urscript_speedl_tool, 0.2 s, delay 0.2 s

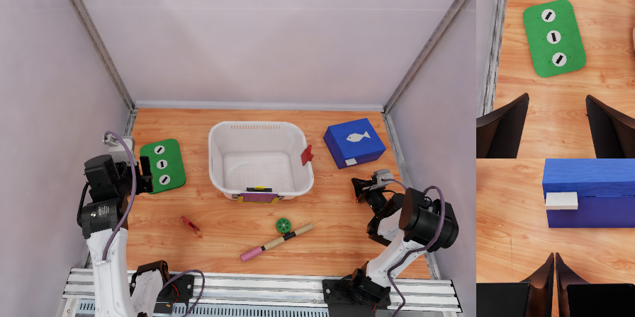R 422 925 447, -28 14 95, 96 4 28, 0. L -298 707 362, -3 57 82, 100 0 4, 64. Camera 970, -1 86 51, 100 1 0

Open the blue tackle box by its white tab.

speedl(in_tool([-0.006, 0.001, 0.068, -0.01, 0.02, 0.01]), a=5) # right
rq_move(255) # right
speedl(in_tool([0.000, 0.000, 0.000, 0.00, 0.00, 0.00]), a=5) # left
rq_move(60) # left
